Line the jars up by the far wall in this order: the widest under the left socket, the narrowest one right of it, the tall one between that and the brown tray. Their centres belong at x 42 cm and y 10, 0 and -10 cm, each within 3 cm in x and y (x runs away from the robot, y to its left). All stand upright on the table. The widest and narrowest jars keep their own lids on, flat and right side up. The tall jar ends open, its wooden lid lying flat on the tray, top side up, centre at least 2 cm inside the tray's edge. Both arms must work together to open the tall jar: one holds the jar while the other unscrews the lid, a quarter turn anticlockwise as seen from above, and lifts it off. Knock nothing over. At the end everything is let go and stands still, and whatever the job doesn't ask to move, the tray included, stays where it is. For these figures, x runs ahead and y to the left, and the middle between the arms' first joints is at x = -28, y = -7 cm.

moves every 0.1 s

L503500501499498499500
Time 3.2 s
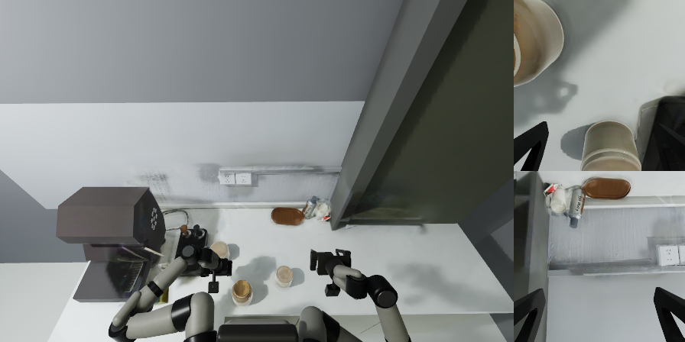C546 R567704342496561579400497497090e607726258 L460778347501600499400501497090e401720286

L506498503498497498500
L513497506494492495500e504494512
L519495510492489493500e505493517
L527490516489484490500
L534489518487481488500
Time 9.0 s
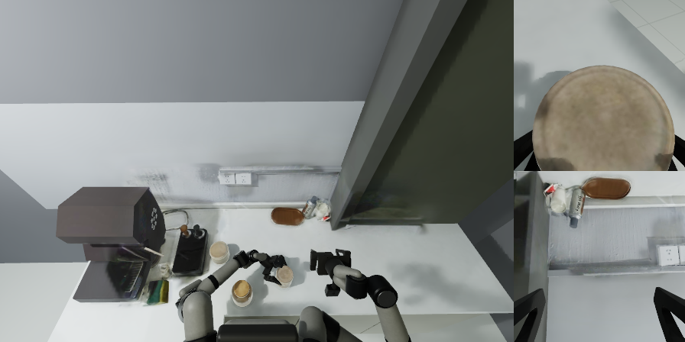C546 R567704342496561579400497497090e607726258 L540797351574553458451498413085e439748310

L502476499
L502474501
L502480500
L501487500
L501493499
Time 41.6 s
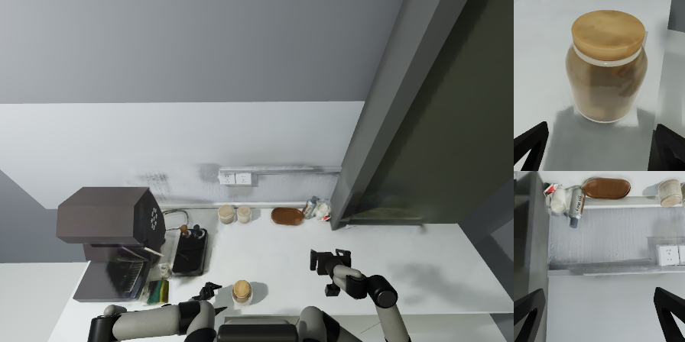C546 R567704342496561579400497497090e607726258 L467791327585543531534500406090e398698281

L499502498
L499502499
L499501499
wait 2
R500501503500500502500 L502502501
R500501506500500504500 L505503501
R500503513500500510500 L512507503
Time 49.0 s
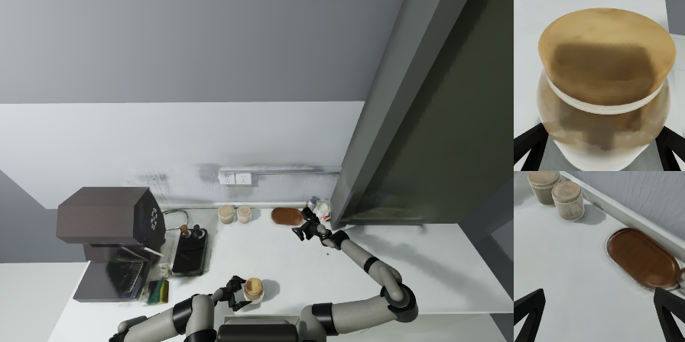C546 R556753399445559559574501568090e609688295 L496798334589542520523498403090e401725277

L501501501
L501502501500500501495
L501502500500500501495
L501501500500500501495
L501501500500500501505
L500502500
L500503500
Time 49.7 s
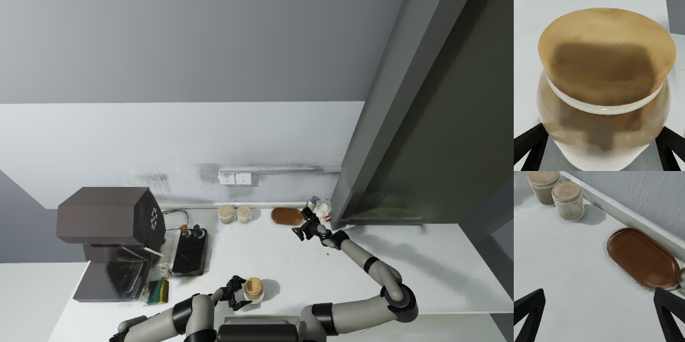C546 R556753399445559559574501568090e609688295 L496798335588542521523499403089e402725277

L500503500
hold
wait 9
R502501499500501499500e501501498
R508502497500502499500e503504494
R515505494499504499500e507509489
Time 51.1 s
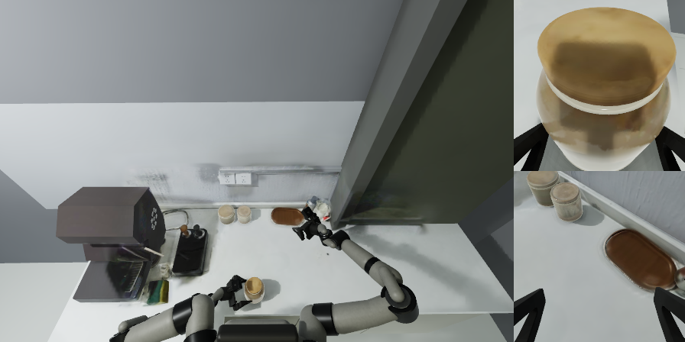C546 R558753400446559560574499567090e609689294 L496798335588542521523499403089e402725277

R521508491498505498500e509515484
R523512487497506498500e511521480
R523514485497507498500e511527478
R518513486497507499500e509533477
R510512487498506500500e506539479
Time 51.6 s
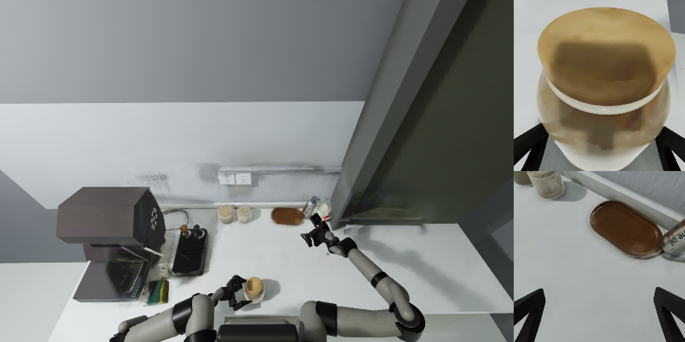C546 R569760393455564562581500558090e613700285 L496798335588542521523499403089e402725277

R503515487497505501500e503544482
R494516489498504501500e499547486
R484530484494503501500e494554491
R469539480492502502500e490567496
R458535482492500503500e485576501
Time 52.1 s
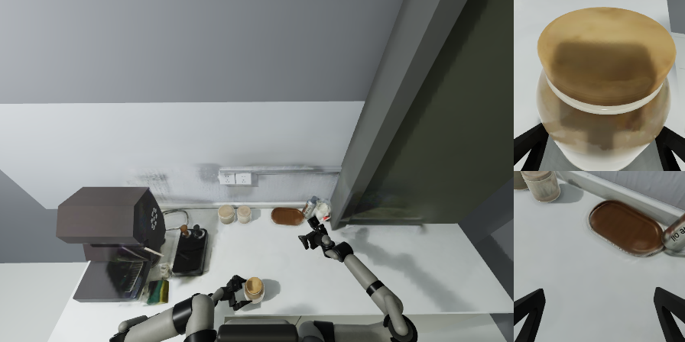C546 R566761392458563566584500554090e612712281 L496798335588542521523499403089e402725277

R459517493497498501500e479586505
R460492505503497500500e471600506
R458486506504497500500e462615506
R460485505503497500500e455629504
R464485503503497500500e449642502
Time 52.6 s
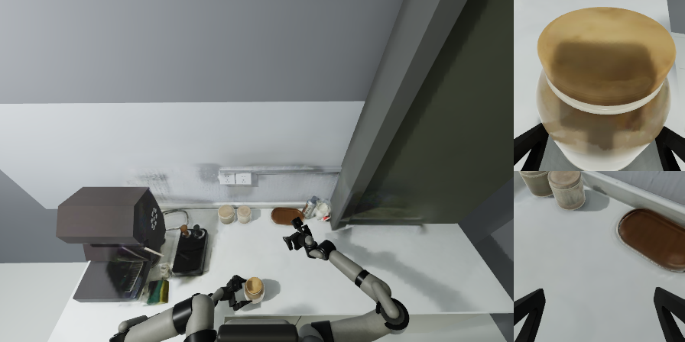C546 R545761391455562564583502556090e609708291 L496798335588542521523499403089e402725277

R470485503503498499500e445651498
R478489501502499499500e443658494
R486493500e444662490
R494498500e446665485
Re447666483
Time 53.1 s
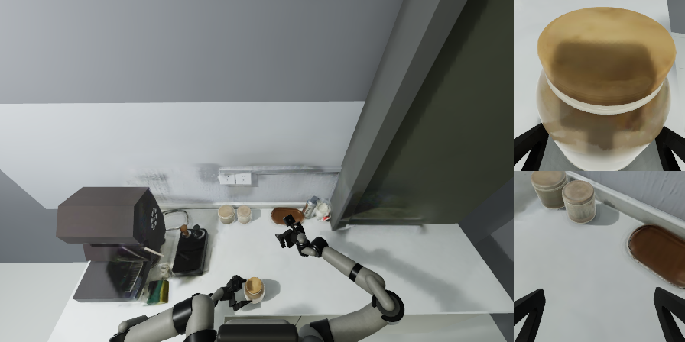C546 R537757392454561565582500558090e607705296 L496798335588542521523499403089e402725277

Re448666482
Re448666481
Re448666481
Re448666481
Re448666481
R504500497502500501500 L499500503
R508500494504500501500 L499500506
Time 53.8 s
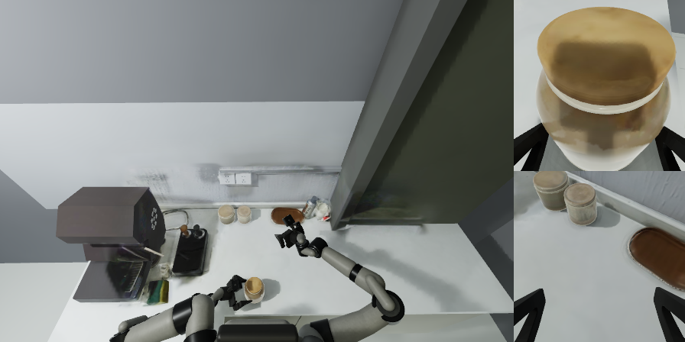C546 R536757392454560565581500558090e607705296 L496798335588542521523499403089e402725277

R517501491507501501500 L499500513
R524502489509503501500e512511470 L500499519499501499500
R531501483513504502500e513522455 L499499527
R537497482518505502500 L505489533502502497500
R543495483521507503500 L508486536503502497500
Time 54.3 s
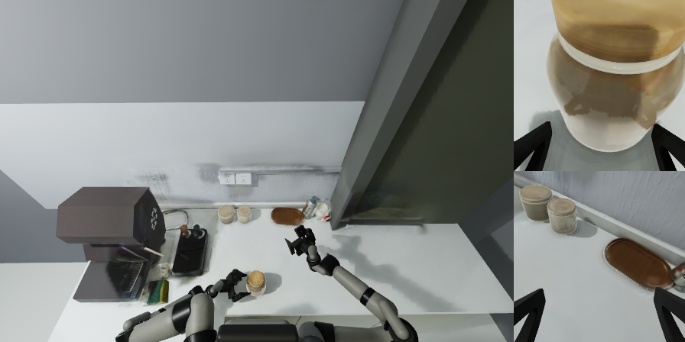C546 R551755386457540581585486552090e612715276 L495802345587545519522498402084e404730280

R543502481520507503500 L507487536502501497500
R541502484521508503500 L507488534501501496500
R539494490524509502500 L506488535501501496500
R531494496521510500500 L506488535502502497500
R526495502518511499500 L507487535502502497500
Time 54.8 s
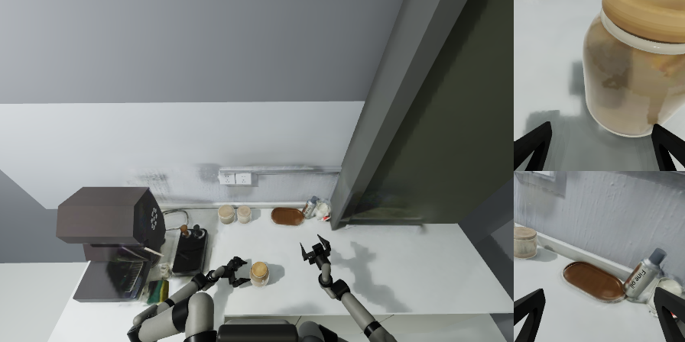C546 R568755380470505595592474530090e610730258 L494802361587545518521498402084e409737286

R513496506513508498500e502502513 L507486535502502497500
R504497508509505497500e498511511 L507487534502502497500
R501488513510506498500 L506487534502502497500
R498484517510507498500 L506488534502502497500
R487487522506508498500e473547505 L506488534503502497500
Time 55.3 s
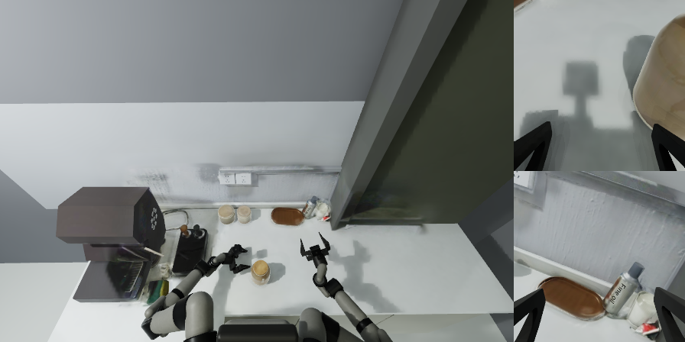C546 R569755384478493597593468518090e608735262 L494802375588545517520497402084e415742293

R479489525504508498500e465552509 L507488533503502497500
R461492524498506500500 L508487528503503497500
R452495524493504500500 L508486524503503497500
R445497517488501501500e466531526 L506487518503502497500
R446503512485500502500e464527526 L506488512503502497500
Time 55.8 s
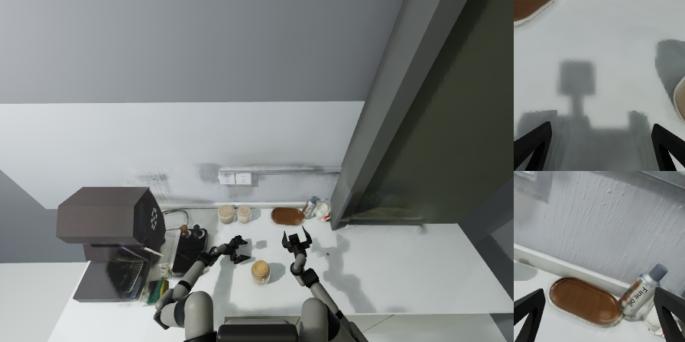C546 R547756394488506599594467513090e590756272 L494802388588545516520496402084e423745301

R441508503481497504500 L506488506503502498500
R441513498478495504500 L506488503503502498500
R444512491477494505500e462518523 L505488502503502498500
R445516487476493505500e455519520 L505489502503502498500
R450515484478493506500 L505489502503502498500
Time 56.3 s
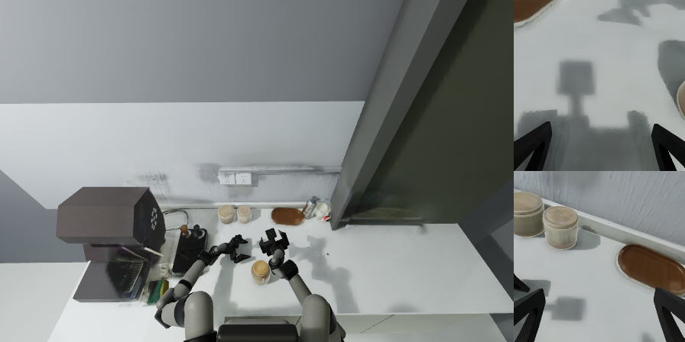C546 R519765390477543587593484533090e573765283 L494802389588545516520496402084e423745302

R456516483480493506500 L505489502503502498500
R468514487484495505500 L506489501503502497500
R478511489488496503500e468509502 L506489501503502497500
R484509491491497502500e472508498 L504491501
R486508491493498503500 L503492501
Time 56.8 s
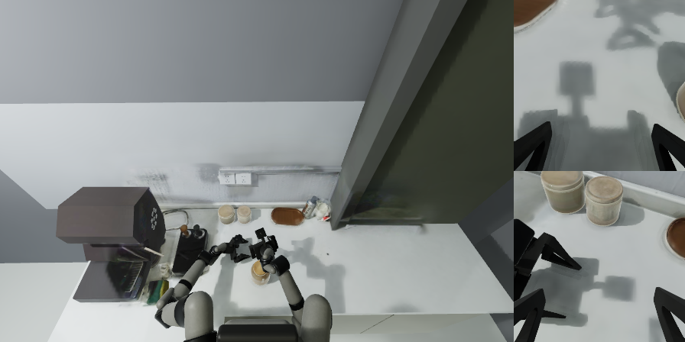C546 R506769385468559574591497541090e559768286 L494801389588544516519497402084e424745302

R491505494496498502500 L503492501
R497505497 L503492501
R498503498 L503492501
R499503498 L503492501
R499503498 L504492501
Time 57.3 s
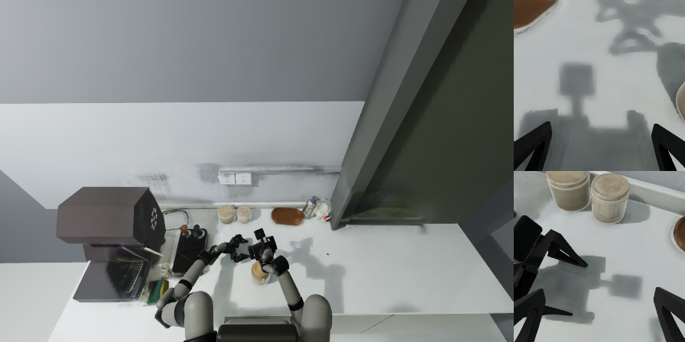C546 R505770384467559573591499542090e558769286 L494801389589544516518498402084e424745302

R498503498 L503495501
R499503498 L503496500
R499503498 L502496500
R498503498 L502496500
R499503498 L502496500
R499503498 L502497500
R498503498 L501498500
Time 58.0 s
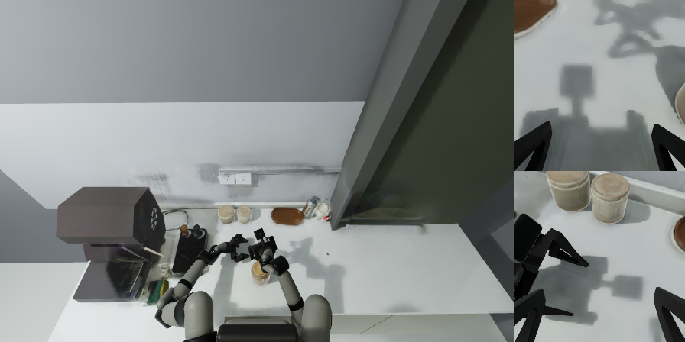C546 R505770384467559573591499542090e558769286 L495800389589543516518499402084e424745302

R499503498
R499503498
R499503496499497500500 L500499500500500500506
R500503494499495499500 L500499500500500500506
R501503489500490499500
R502502486501486499500e532492492
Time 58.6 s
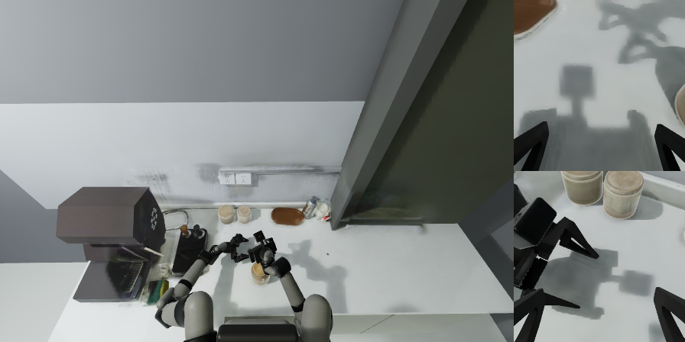C546 R504771380459560569586499551090e565766285 L495800389589543515518499402089e424745302

R506502484503483498500e546485494
R507502483503482498500
R509503480502483497500
R514503482502487495500
R515504478500489495500
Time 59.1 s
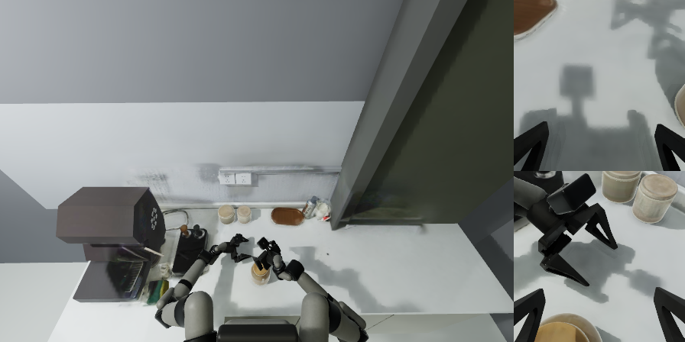C546 R507771373444557559570496571090e591751287 L495800389589543515518499402089e424745302

R514504472498489496500
R520503471498490496500
R523502469498491497500
R521502472498492498500e519429495
R518501476498493499500
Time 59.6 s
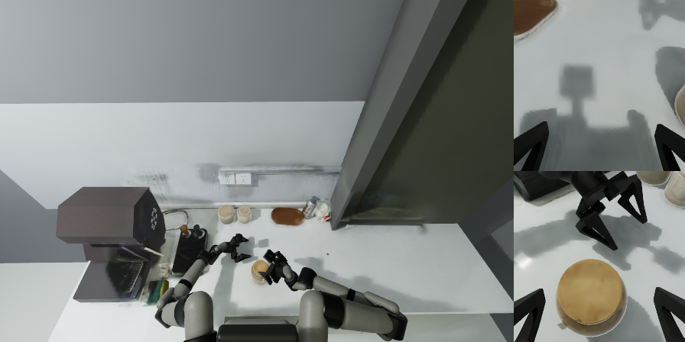C546 R514772356435561545556498583090e610713288 L495799389589543515518499402089e424745302

R513500486499495500500
R509502491499496500500
R503501494
R500501496e499493501
R498501497
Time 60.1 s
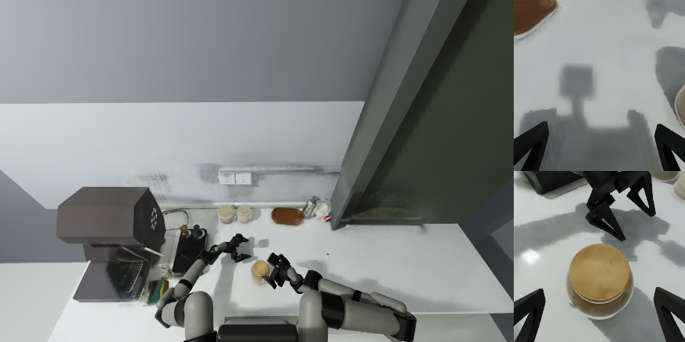C546 R516772351433561541553500585090e611705286 L495799389589543515518499402089e424745302

hold
R500500502
hold
hold
hold
R499502501
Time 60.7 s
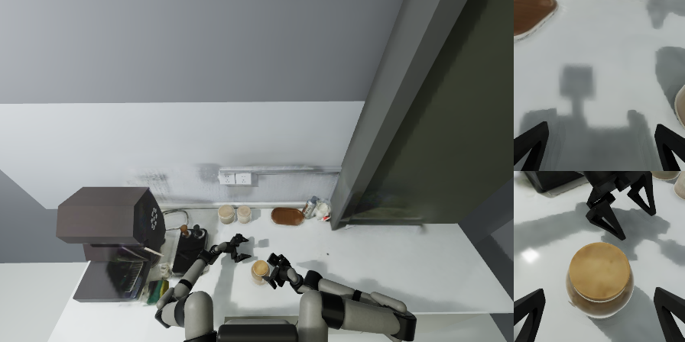C546 R516772352433561542552500585090e611705286 L495799389589543515518499402089e424745302

R497504502
R494509504
R491514505e494512512
R488517507e491515515
R486515509
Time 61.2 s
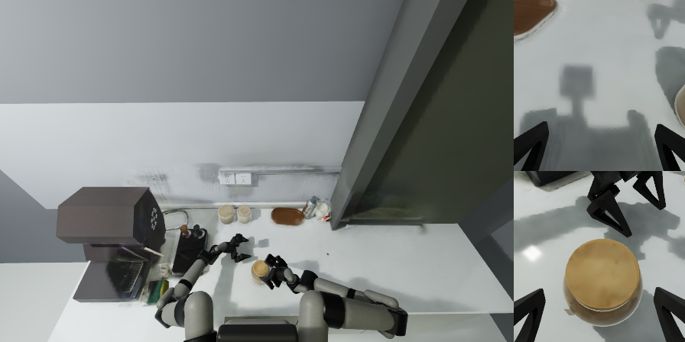C546 R513779354432562540552501586090e608710290 L495799389589543515518499402089e424745302

R486508512
R490511507
R494510504
R495507503e495503508
R498505501e497498506
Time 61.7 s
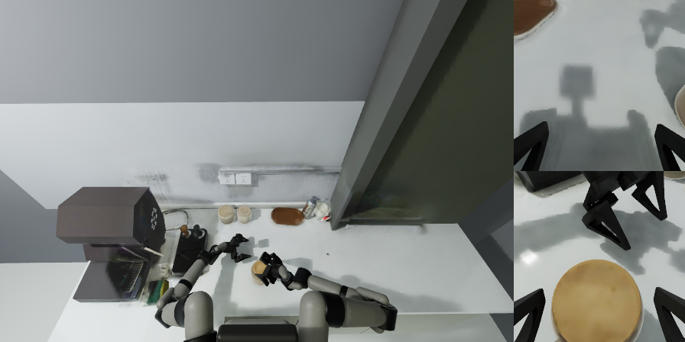C546 R508781357432561541552499586090e606716294 L495799389589543515518499402089e424745302

hold
R500497502501501500463
R500499501500501500463
R500500500500501500477
R500500499499500500485
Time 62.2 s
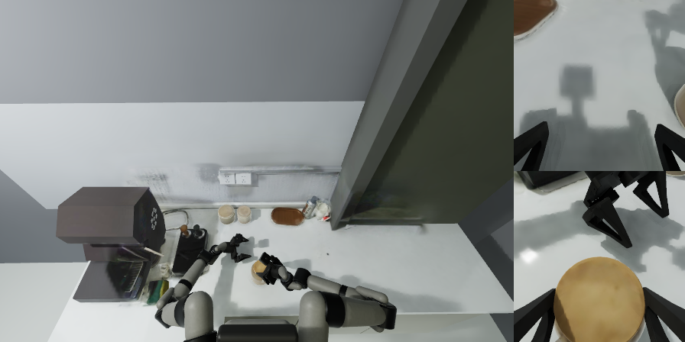C546 R508782357433562541552499586068e605716295 L495799389589543515518499402089e424745302

R499500499499500500485
R499500499499500500485
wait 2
R499497500
R499495500
R501491500
R500486500
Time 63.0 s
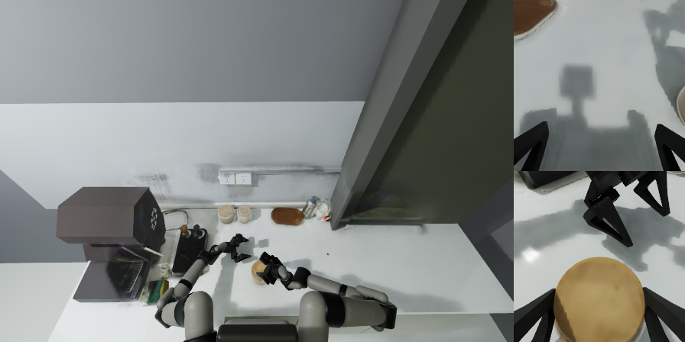C546 R508781357433562540552501586068e605715295 L495799389589543515518499402089e424745302

R499485501
R500489502
R501493502e500489503
R500495501e499491503
R500495504
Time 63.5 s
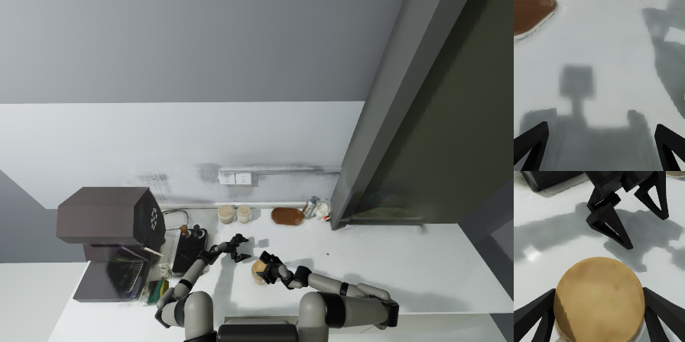C546 R508779356433563539551501586068e606711296 L495799389589543515518499402089e424745302

R500496503
R500496503
R500496503
R500496503
R500496503
R500496503
R500497502
R499498501
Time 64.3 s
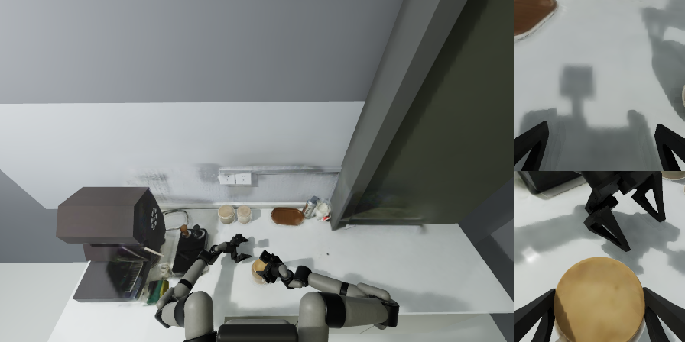C546 R509778357433562540552500586068e606711296 L495799389589543515518499402089e424745302

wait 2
R501499502501501501490
R501499503
R503500507500504500490
R505501510500506500490
R508502515500507499490
